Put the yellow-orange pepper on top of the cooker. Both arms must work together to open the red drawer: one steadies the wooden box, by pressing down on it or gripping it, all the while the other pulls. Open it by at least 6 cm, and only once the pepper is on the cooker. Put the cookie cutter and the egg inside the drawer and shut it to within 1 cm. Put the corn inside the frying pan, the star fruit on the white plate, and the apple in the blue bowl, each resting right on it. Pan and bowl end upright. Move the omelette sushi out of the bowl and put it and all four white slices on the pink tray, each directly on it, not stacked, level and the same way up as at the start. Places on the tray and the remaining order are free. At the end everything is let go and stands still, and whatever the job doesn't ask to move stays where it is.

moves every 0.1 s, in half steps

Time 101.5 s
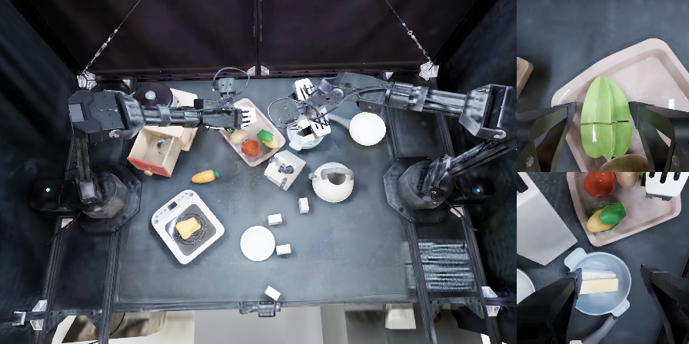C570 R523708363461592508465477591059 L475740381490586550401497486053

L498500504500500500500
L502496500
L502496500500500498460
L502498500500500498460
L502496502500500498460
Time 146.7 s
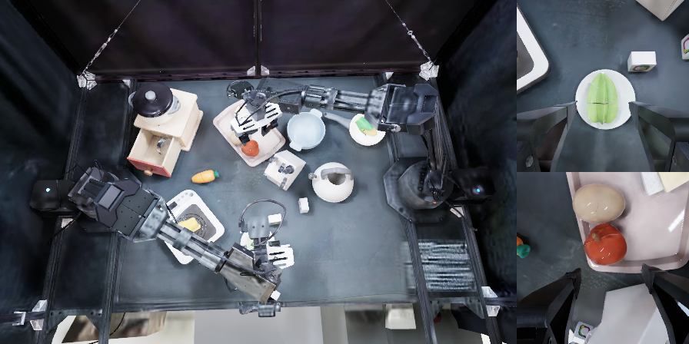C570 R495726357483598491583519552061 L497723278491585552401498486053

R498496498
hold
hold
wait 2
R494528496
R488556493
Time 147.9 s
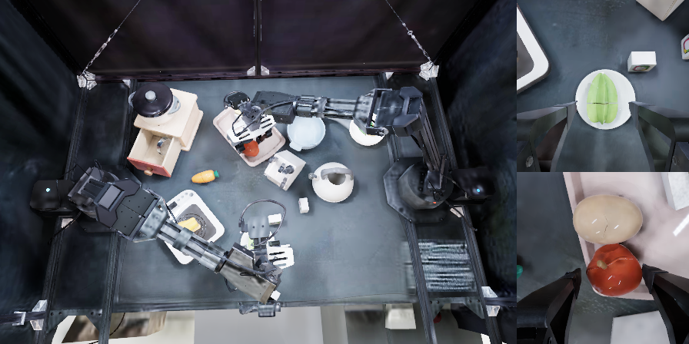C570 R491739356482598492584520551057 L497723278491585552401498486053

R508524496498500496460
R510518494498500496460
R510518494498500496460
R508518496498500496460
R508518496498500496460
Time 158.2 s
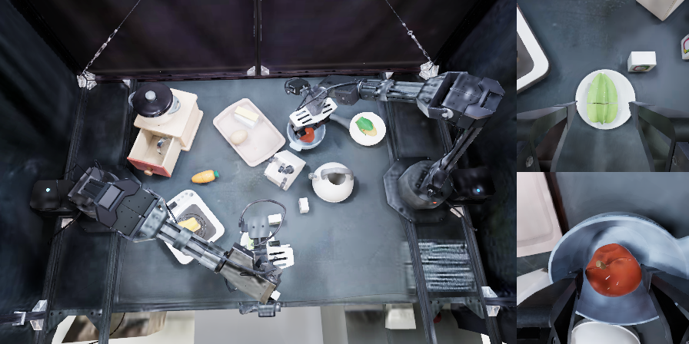C570 R535739368483598492584519551057 L497723278491585552401498486053

hold
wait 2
R500462510502500502500 L497480528494506506500
R499424520504502506500 L493458556489514514500
R511398513510500506500 L490432586481522517500
R524388503514502507500 L487422604479524519500
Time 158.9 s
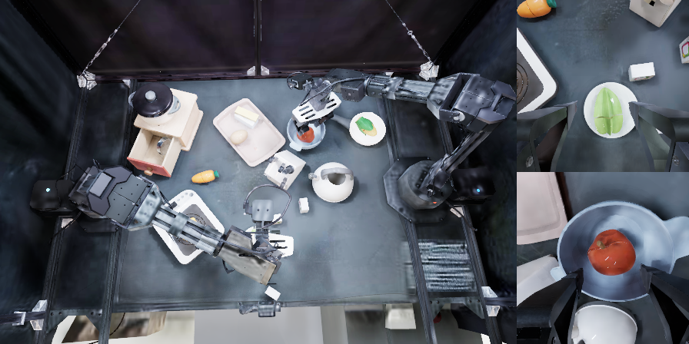C570 R537729368482598493584519551056 L496715286489588547401488498053

R532402496518502505500 L485432599479524517500
R539418488522502505500 L484450587479522515500
R541434482522500503500 L482464575481520513500
R533448486518500503500 L482476575483520511500
R527458489514500501500 L484484579483522511500
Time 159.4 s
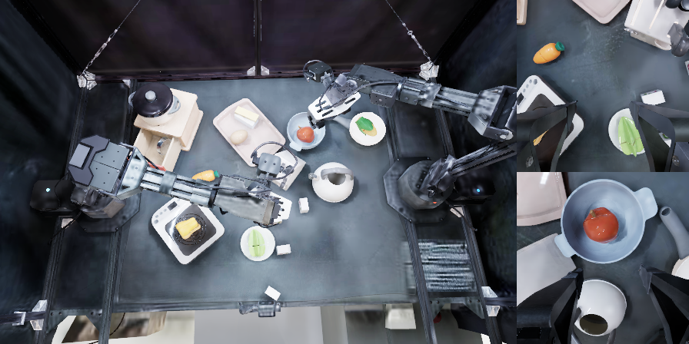C570 R544715365479598505584515552056 L493705303486592536404478517053

R524466491512500501500 L484490585481522511500
R516478495508500500500 L484494587482520509500
R508488498 L484498587482520505500
R504496502 L484500585482520505500
L489500560488514503500
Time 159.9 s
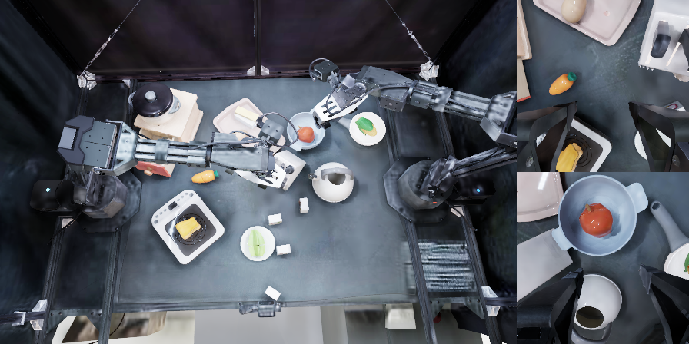C570 R547711364479597510584513552056 L489703323484596525411475538053

L489502560488514503500
R500496502 L487502565486518501500
R500496502 L484502577484522501500
L489502566488512499500
L489506564488514497505
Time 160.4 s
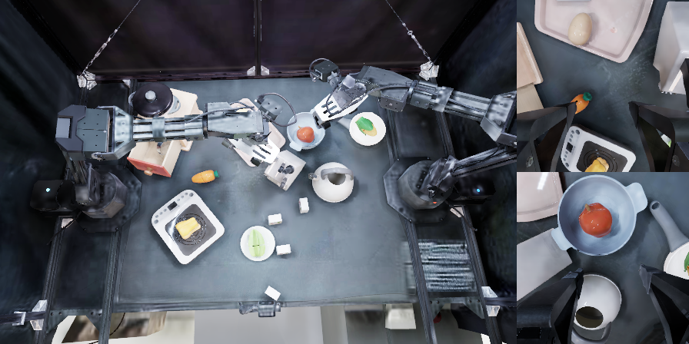C570 R547711364479597510584512552056 L486703337485597517418478552054

L489512566488520497505
L486516577486524497500
L489512560490514498500
L489524556490512498500
L491538554488518497500
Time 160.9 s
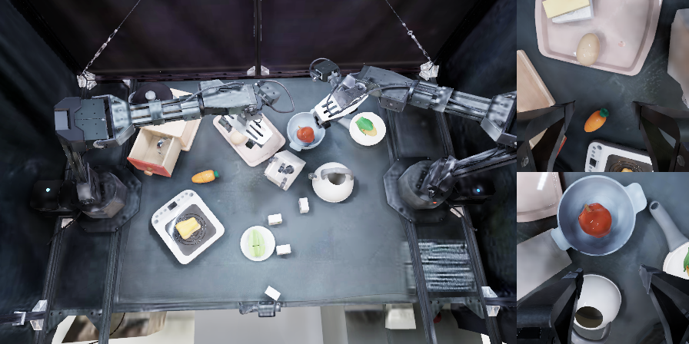C570 R547711364480597510584512552056 L483706351489599510427485566058

L491548564486524495500
L489544558488516497500
L489554554490514498500
L492562548490518498500
L494564548488520497500
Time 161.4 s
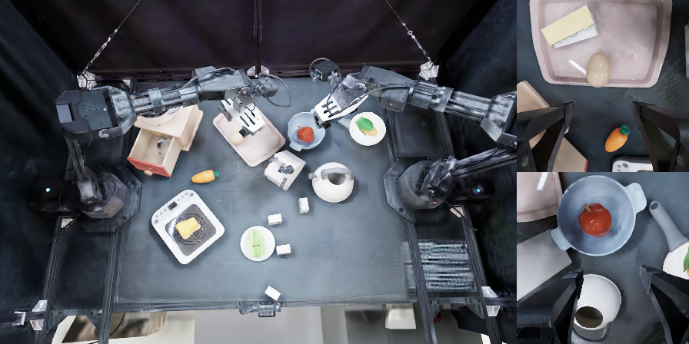C570 R547711364480597510584512552056 L481713361494600505437492577058

L492556544490514498500
L492550536492510498500
L495544526494510498500
L495540522494508498500
L495536518494506498500
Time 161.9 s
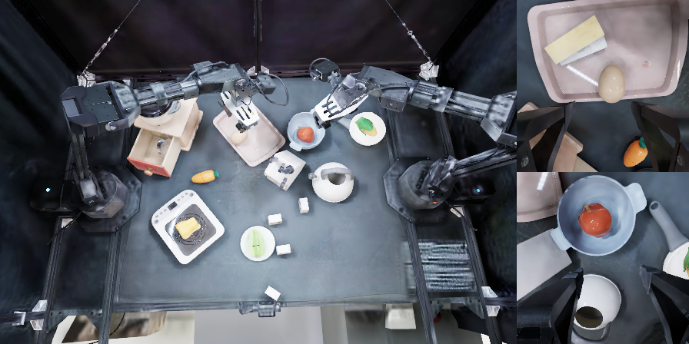C570 R547711364480597510584512552056 L480720370497600501445498584058

L497530516494504500500
L498524510
L500520504
L504508500498500498500
L504504498500502498500
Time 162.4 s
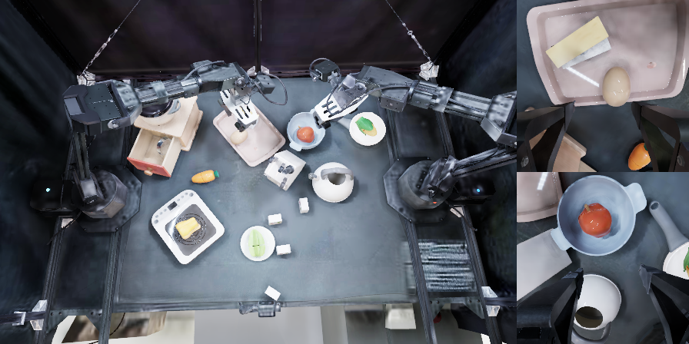C570 R547711364480597510584512552056 L479722371498600499446499584058

L506498496
L506492496500502496500
L506492496
L506492496
L506496496
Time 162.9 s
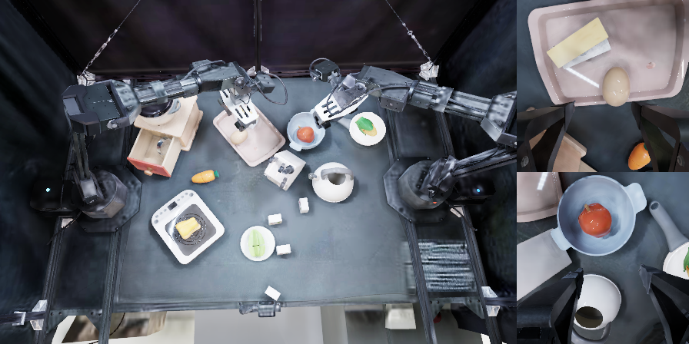C570 R547711364480597510584512552056 L480722371498600500447499585058

L506498496
L506498496
L506498496
L506498496
L504498496
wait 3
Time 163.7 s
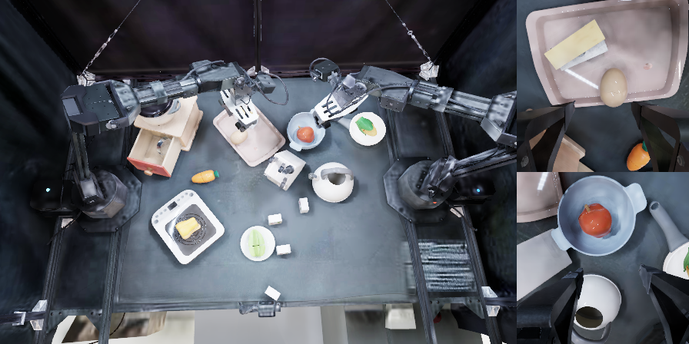C570 R547711364479597510584512552056 L480721371499600499447500585058

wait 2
L501518488
L501538476
L503550474
L503552478
L501544486
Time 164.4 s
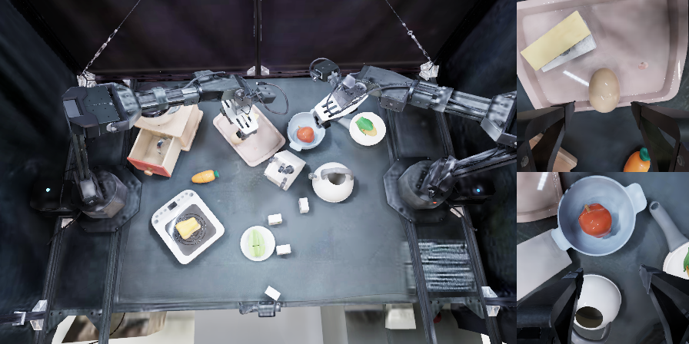C570 R547711364479597510584512552056 L481728366501600500448500586058

L498544494
L496542498
L496542498
L496540498
L494534498
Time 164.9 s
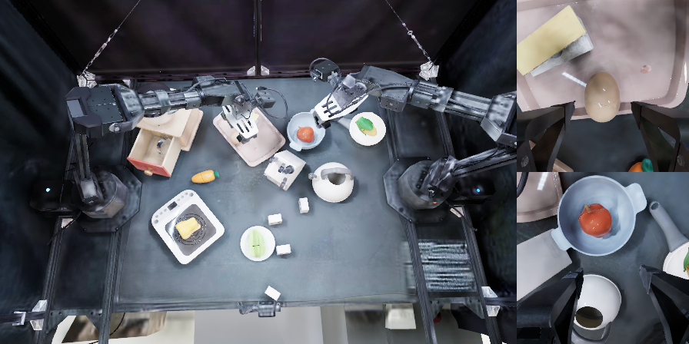C570 R547711364479597510584512552056 L481732366501600500448500586058

L494532498
L496532498
L496534500
L496530498
L494526498
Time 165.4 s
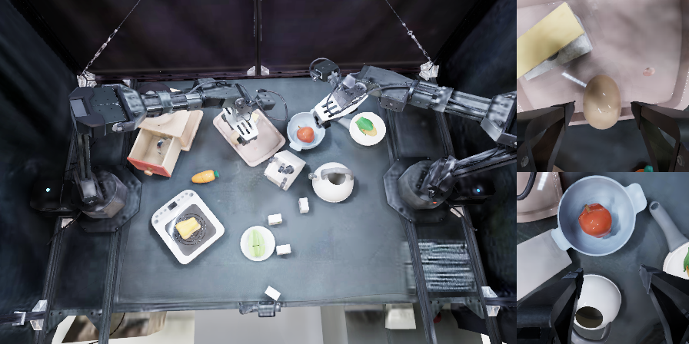C570 R547711364479597510584512552056 L481735366501600500448500586058

L494520498
L494518498
L496516498
L496516498
L496516498
L496516498
L496516498
L496512500
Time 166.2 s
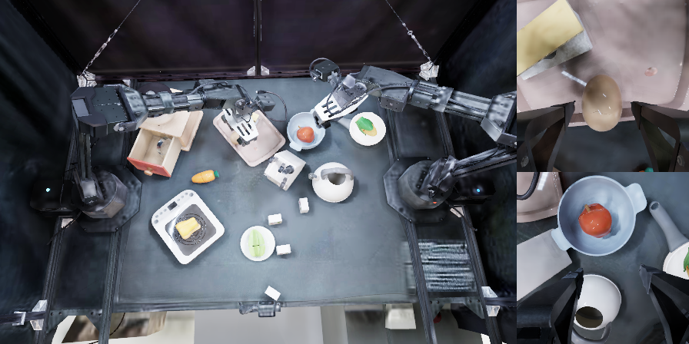C570 R547711364479597510584512552056 L481737366500600500448500585058

L498508500
L498504500
hold
hold
hold
L500502500500500500460
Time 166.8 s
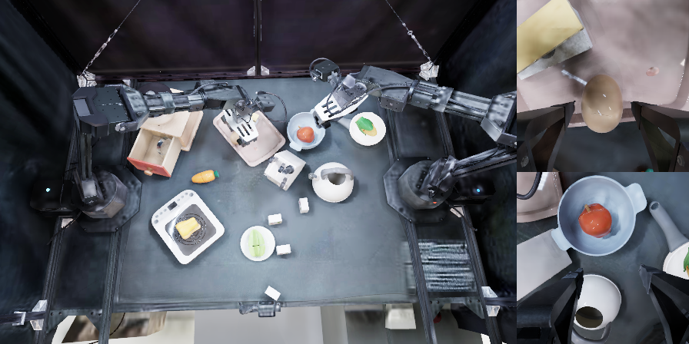C570 R547711364479597510584512552056 L480737366500600500447500585052

L500502500500500500460
L500500500500500500460
L500500500500500500460
L500500500500500500460
L500500500500500500460
L504462504502500496490
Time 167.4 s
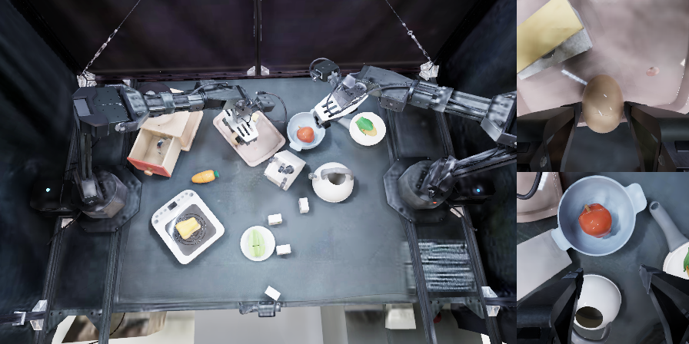C570 R547711364479597510584512552056 L480737366499600499447500585041

L510424504504500494490
L512394507504500492490
L514376509504500492490
L510412506504500494490
L508446506504500494490
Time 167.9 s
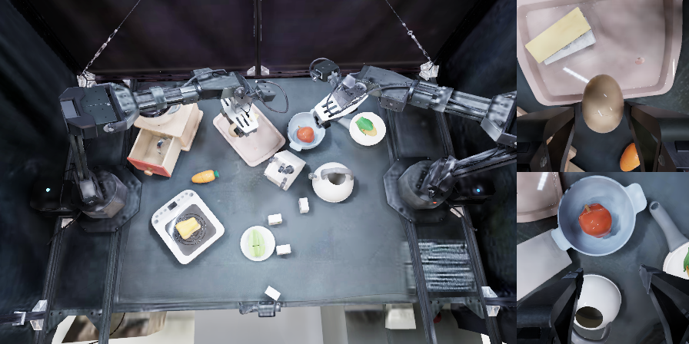C570 R547711364479597510584512552056 L480723366499600499447500585041

L506474504502500494490
L506484502502500496490
L502490502
L502494500502500498490
L500492500
L500492500
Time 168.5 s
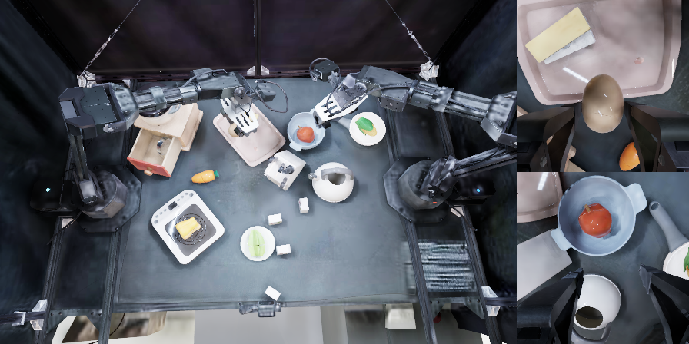C570 R547711364479597510584512552056 L480723366499600500447500585041

L500492502
L500492502
L500490502
L500490502
L500492502
L500492502
L502492500
L502492500
L502492500
L502492500
L502492500
L492482498502512498490
L484472495504522496490
L472470491504536498490
L465476488504542502490
L461482486504544504490
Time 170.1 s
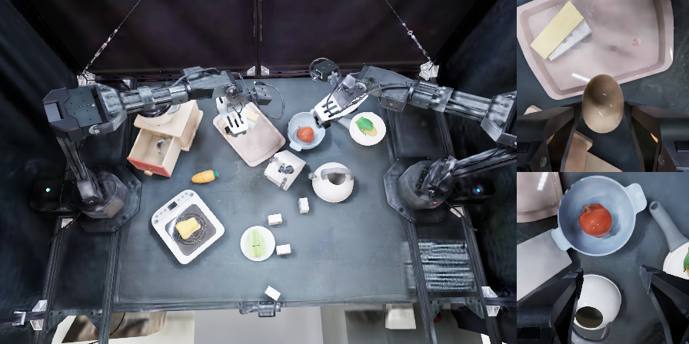C570 R547711364479597510584512552056 L476719365500600502463498593041

L459486484504546506490
L459486484502546506490
L459486484502546506490
L459486486502546506490
L459486486502546508490
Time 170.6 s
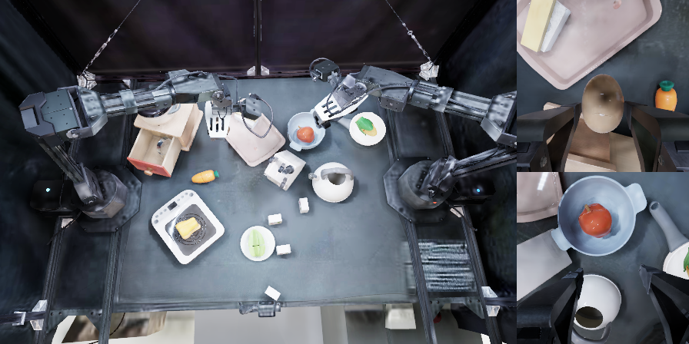C570 R547711364479597510584512552056 L467715362496600504501496600041

L459488484500546508490
L457488484500546508490
L459488484500546508490
L457490484500546510490
L459490482500546510490
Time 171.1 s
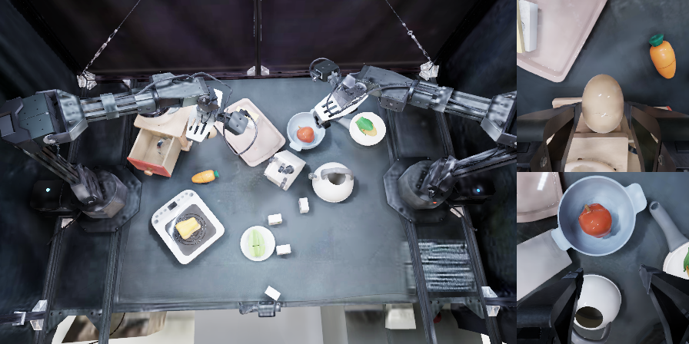C570 R547711364479597510584512552056 L459711360493600506533497594041

L459490482498546510490
L459490484498546510490
L457492486497544512490
L457490484497544512490
L457492484495546512490
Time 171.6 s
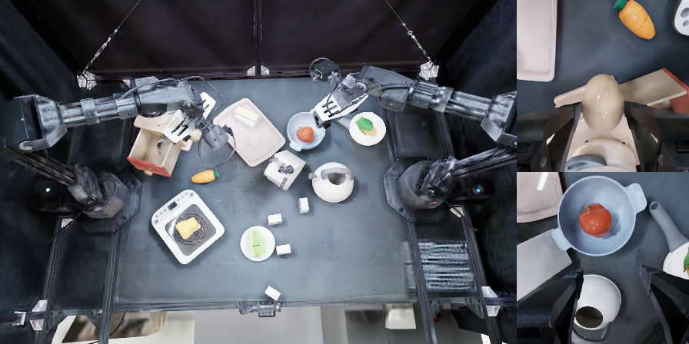C570 R547711364479597510584512552056 L450707357489599508566501575041

L453492482495546512490
L449492480493546514490
L449494480493544514490
L451498482493544514490
L453500482493544516490
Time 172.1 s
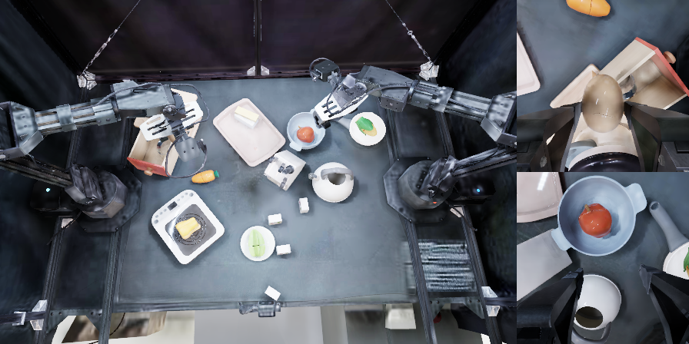C570 R547711364479597510584512552056 L441703354486599509586508551041

L455502484493546516490
L459506484491546516490
L461510484491544516490
L463514484491544516490
L465516486491544516490
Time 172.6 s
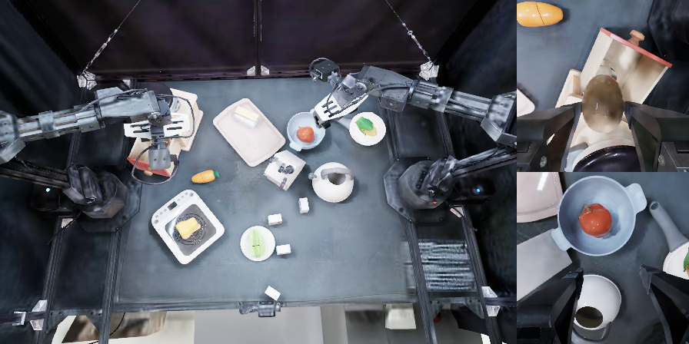C570 R547710364479597510584512552056 L433703351481598511597517515041

L465520486489544518490
L463524486489544520490
L465530486489544518490
L465534488489544518490
L462550492491530516490
